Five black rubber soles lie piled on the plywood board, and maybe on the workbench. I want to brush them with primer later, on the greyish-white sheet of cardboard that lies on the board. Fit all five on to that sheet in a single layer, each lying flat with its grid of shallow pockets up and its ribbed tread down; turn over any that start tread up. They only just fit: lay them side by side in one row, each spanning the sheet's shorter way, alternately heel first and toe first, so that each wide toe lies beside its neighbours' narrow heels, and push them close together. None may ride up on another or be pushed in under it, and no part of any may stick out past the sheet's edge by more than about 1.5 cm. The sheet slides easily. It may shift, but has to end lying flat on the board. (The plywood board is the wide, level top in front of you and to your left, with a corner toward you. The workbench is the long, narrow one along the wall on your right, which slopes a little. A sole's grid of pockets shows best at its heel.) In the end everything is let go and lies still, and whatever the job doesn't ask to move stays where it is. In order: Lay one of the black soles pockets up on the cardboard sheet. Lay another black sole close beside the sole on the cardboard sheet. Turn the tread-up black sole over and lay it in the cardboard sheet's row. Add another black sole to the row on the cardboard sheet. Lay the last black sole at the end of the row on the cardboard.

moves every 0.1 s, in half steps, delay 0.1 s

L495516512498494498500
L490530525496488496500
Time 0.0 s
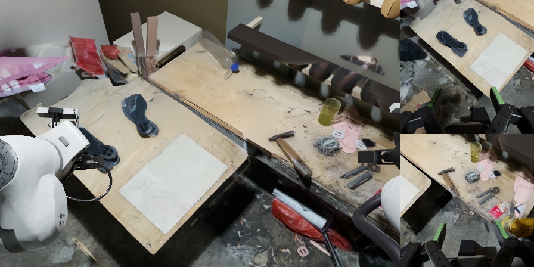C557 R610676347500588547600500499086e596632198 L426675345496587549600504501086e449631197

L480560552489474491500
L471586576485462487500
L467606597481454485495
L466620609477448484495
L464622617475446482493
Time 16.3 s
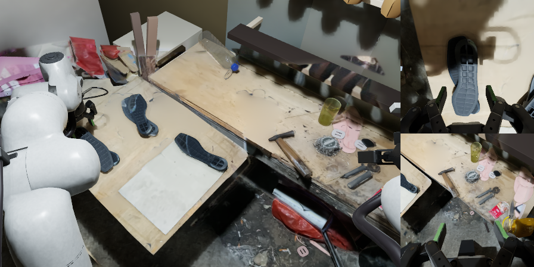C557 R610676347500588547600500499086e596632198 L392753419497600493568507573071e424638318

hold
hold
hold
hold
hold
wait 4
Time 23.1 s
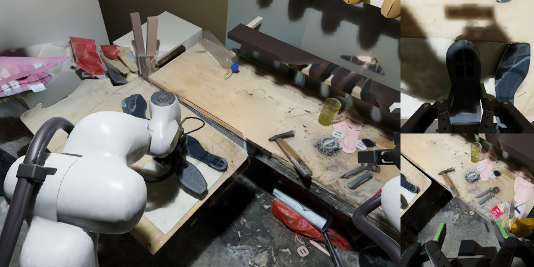C557 R610676347500588547600500499086e596632198 L476759390500600498561501579048e451621302

hold
hold
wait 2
L511510511504500496490
L522524524507500491490
L533538536509500487490
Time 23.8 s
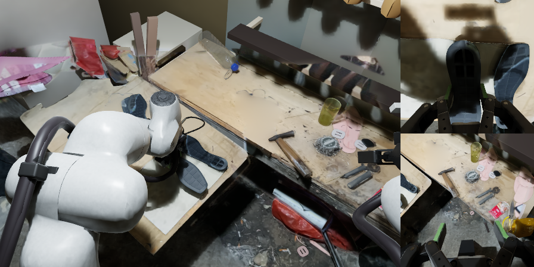C557 R610676347500588547600500499086e596632198 L477760392501600500561499579048e451622304

L541550539509502485490
L536546531505500488490
L530540524501502490490
L519524517499502492490
L515510511499502492490
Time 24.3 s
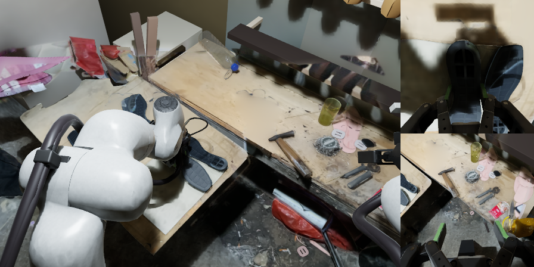C557 R610676347500588547600500499086e596632198 L481768396504600503561495579048e452626309

L511500507502502494490
L510496503502502494490
L508496501502502494490
L508498499500502494490
L506498498
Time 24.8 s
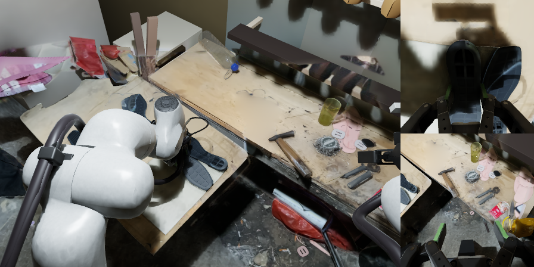C557 R610676347500588547600500499086e596632198 L482768398505600504561494579048e453628310

L504498498
L500498498500500498515
L498498500500500498515
L498498500500500498515
L498500498500500500509
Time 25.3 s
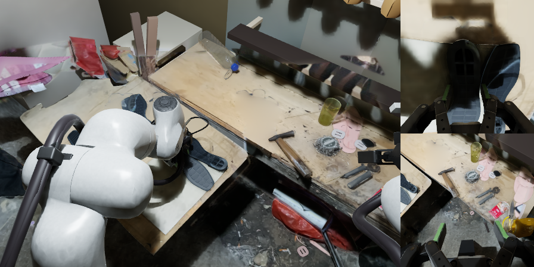C557 R610676347500588547600500499086e596632198 L482768398507600504561493579063e452627310

L498482498
L500462496
L472442498500496502500
L441426494498494502500
L397438489496490504500
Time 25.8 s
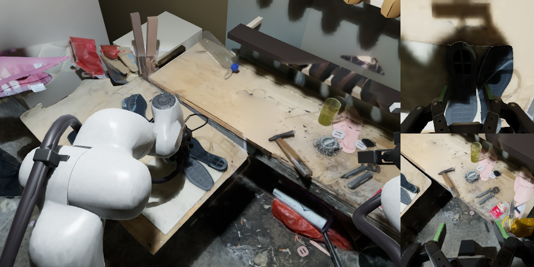C557 R610676347500588547600500499086e596632198 L481763400508600505560491579063e450626308

L363456486494488506500
L344476479495486508505
L342488477495486508505
L348492477495486508506
L352492479495488508500
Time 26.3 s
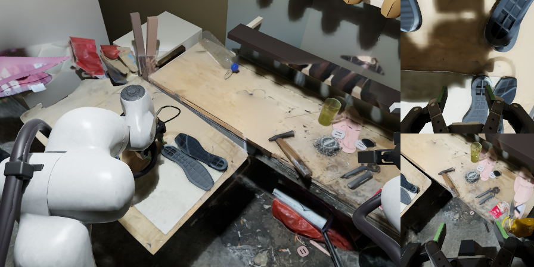C557 R610676347500588547600500499086e596632198 L453758401504600506553493584069e444622305

L354490480494488506500
L352488481494486506500
L358488482494486506500
L365486486494488506500
L393488490494490506500
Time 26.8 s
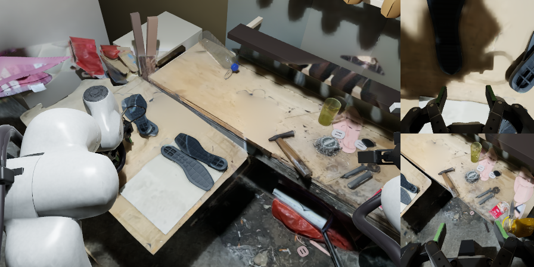C557 R610676347500588547600500499086e596632198 L424758401500600506546495589071e438622304

L419488492494492504500
L455492493494496502500
L481496493494498502500
L496498494494500502500
L500500494494500502500
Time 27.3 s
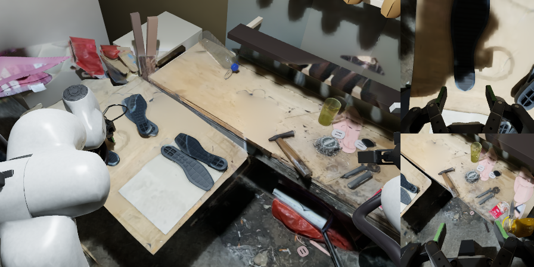C557 R610676347500588547600500499086e596632198 L414756400498600506543495590071e435622303

L499500492494500502500
L499500492494500502500
L498500494
hold
L496500498
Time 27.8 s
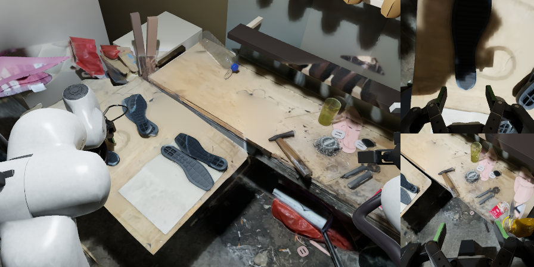C557 R610676347500588547600500499086e596632198 L415756400498600504543497590071e435622304

hold
hold
hold
hold
hold
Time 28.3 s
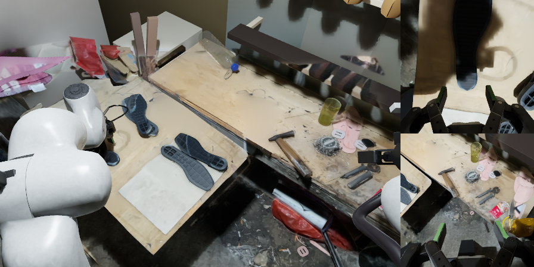C557 R610676347500588547600500499086e596632198 L414756399497600504544498590071e435622304

hold
L500516502
L500530502498500498500
L498556504
L499576508498500498500
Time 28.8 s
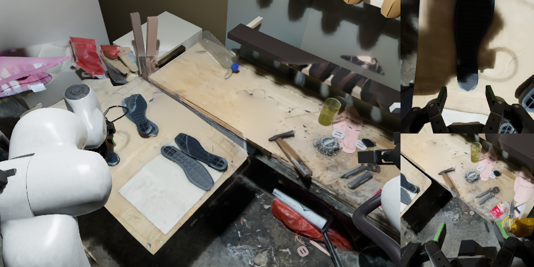C557 R610676347500588547600500499086e596632198 L414759398497600502543500590071e435623305

L497574512
L497566516
L497550518
L499534516
L499520516
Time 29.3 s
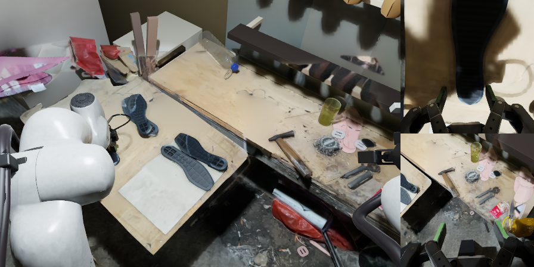C557 R610676347500588547600500499086e596632198 L414770398497600499543502590071e434628311

L499508514
L501504512
L501502512
L501502510
L501502510
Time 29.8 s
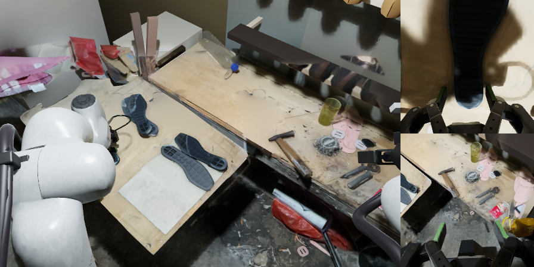C557 R610676347500588547600500499086e596632198 L414771399497600500543501590071e434629312

L501502508
L502502504
L502502502500498498460
L502500500500500498460
R480504505494502506500 L502500500500500498460
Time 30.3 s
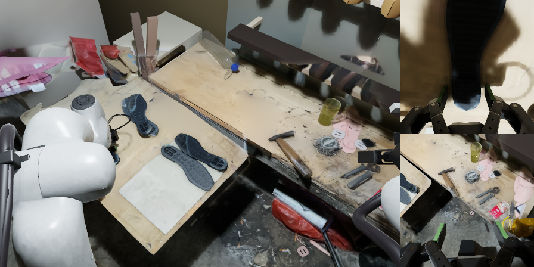C557 R610676347500588547600500499086e596631199 L414771400497600502542500591056e434630313

R463508513489504511500 L502500500500500498460
R424514526477508522500 L500500500500502498460
R390518536468510532500 L500500498500502500460
R365520548459512539500 L500500498500502500460
R356522554453514541500
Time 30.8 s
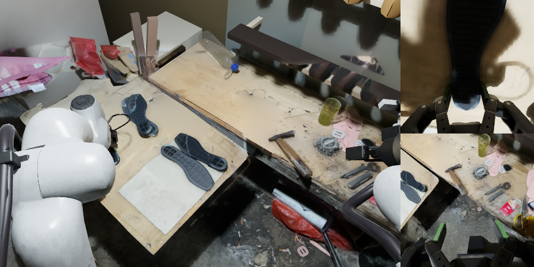C557 R598679350490592538599512496086e598626206 L414771400498600502542499591054e434630312

R350524559451514544500 L500480498
R350526561449516544500 L500462498
R350524561449516544495 L502420498
R350522561449516542495 L502380496
R348520559449514542495 L519348487501498484490
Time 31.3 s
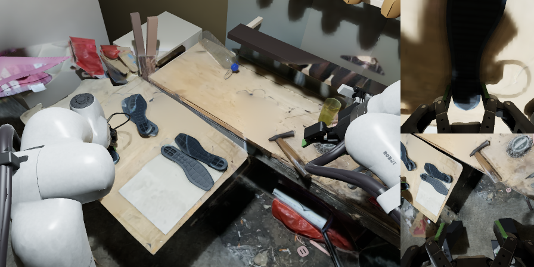C557 R568685360464592513590538479081e601611233 L414764402499600503542498591054e434626308

R348520559449514544500 L538330477502498468490
R348520559449514544500 L560342464504496450490
R350520559449514544500 L573360455506496437490
R352518559451514544500 L580384448505496431490
R350516559451514544500 L586398446507496429490
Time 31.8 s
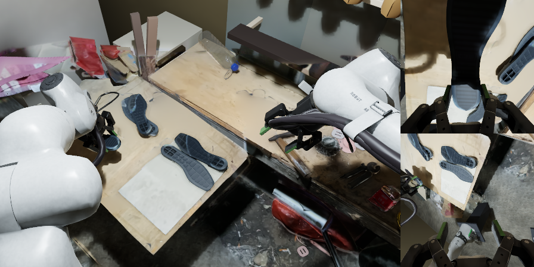C557 R544690368442581494576552462080e598607257 L424741400529595507536482591054e432618297

R350516559451514544500 L590404447507496427490
R350516559451514544500 L593406449509496427490
R350516561451512544495 L591404449509496427490
R350516561449512544495 L591402451509496427490
R350514561449512544494 L591400451509496427490
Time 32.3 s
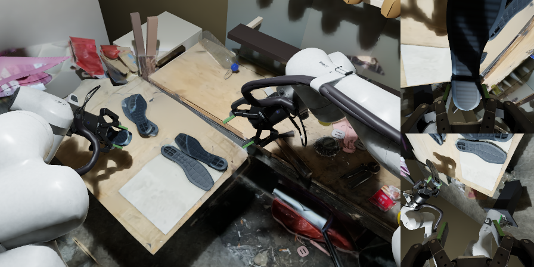C557 R517695377421558481556558441075e590610281 L440725394570570514519463591054e430615290

R348514561451512544500 L591400451509496427490
R352514559453510541500 L591400449507496427490
R356512556455510539500 L589400450507496425490
R381506547460506533500 L589400450507496425490
R406500537468504528500 L589400450509494425490
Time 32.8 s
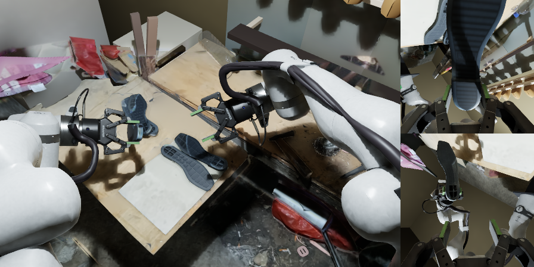C557 R492700386408531477537552423073e582619300 L457708389594527520494454589054e428614289

R442492526477502518500 L585406452509496427490
R467484516485502511500 L581412454507496429490
R483478509488500507500 L565428459506498443490
R488476503490500507500 L550444466503498456490
R490476499492500505500 L528464474502500472490
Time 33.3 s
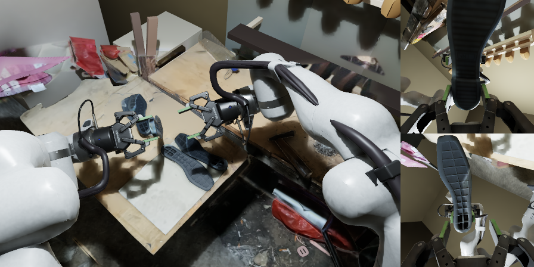C557 R486701390406524476533549419073e579625307 L470694384596487525472456585054e427615289

R490480499492500505500 L515476479501502484490
R492486499494500504500 L507482481499504490490
R494492498 L505486484499504492490
R498496498 L505486486498504494490
L507488485498504494490
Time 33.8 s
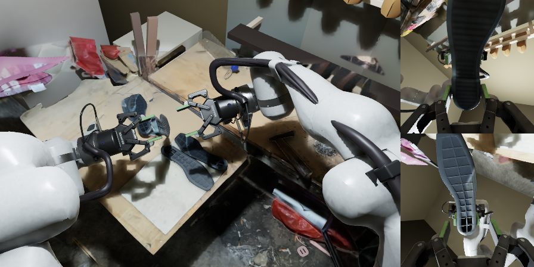C557 R484699390405521476532547418073e579625307 L471692383595481525469456585054e427615289

L507490487
L505494492
L504496494
L502496498
hold
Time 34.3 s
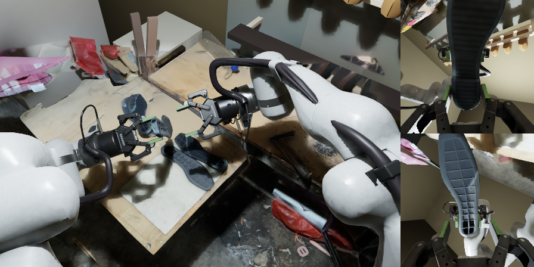C557 R485699390405521476532547418073e579625307 L472691381595479524469457585054e427615289

hold
hold
hold
hold
hold
hold
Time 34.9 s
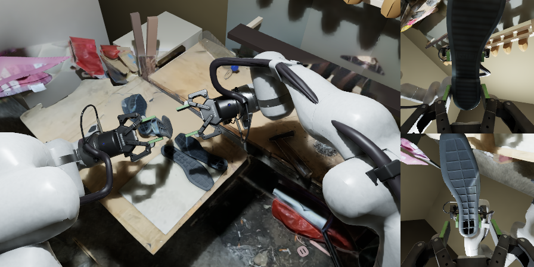C557 R485699390405521476532547418073e579625307 L472691381595479524469458585054e427615289

hold
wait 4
R486502497
R473504494500500498500
R449508490
R431512489502502494500
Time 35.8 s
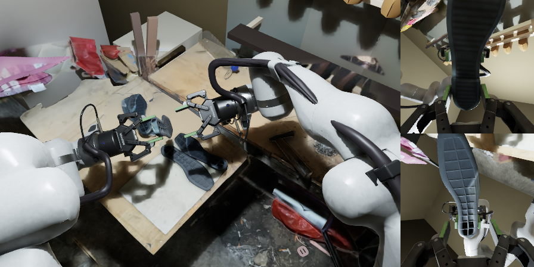C557 R482698388405520474532547418073e578625307 L472690381595480524469458585054e427615289

R431516493501504492500
R438518496501504492500
R454516501500506494500
R466514506500506494500
R479512510500506494500
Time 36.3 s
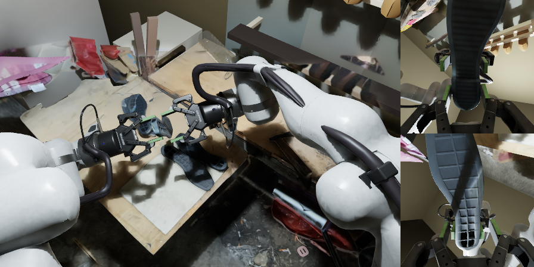C557 R473700385406521474533547418073e576626307 L472690381595480524469458586054e427615289

R487510511500506494500
R489508511500506494500
R491508511500506494500
R491508511500504494500
R491508511500504494500
R490506507500504494500
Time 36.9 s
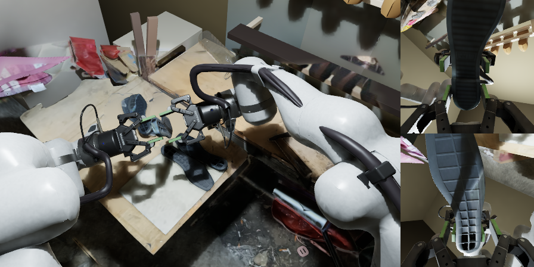C557 R472700386406522475532547418073e575626307 L472691381595480524469458585054e427615289

R494506504
R498504502500502498460
R502502502500500500460
R504500502500500500460
R504500502500500500460
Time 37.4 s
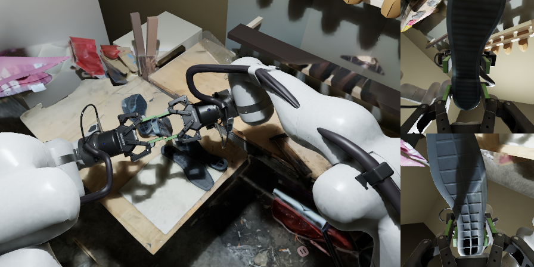C557 R471701387406524476532546417053e574626307 L472691381595480524469458585054e427615289

R502500500500500500460
R502498500500500500460
R502498500500500500460
R502498498500500500460
L500500496502502500522
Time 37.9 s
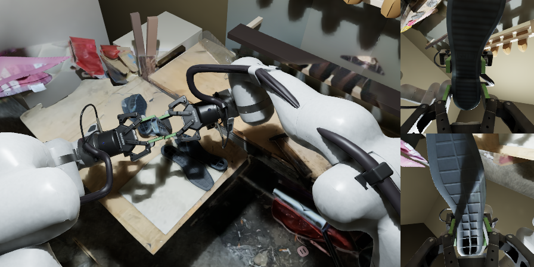C557 R471701387406524476532546417049e574626307 L472691381595480525469458585054e428615289

L500500496502502500522
L502500496502502500522
L500500498502502500515
R518496499502496500490 L477504494502500500506
R536496501506492498490 L457508487
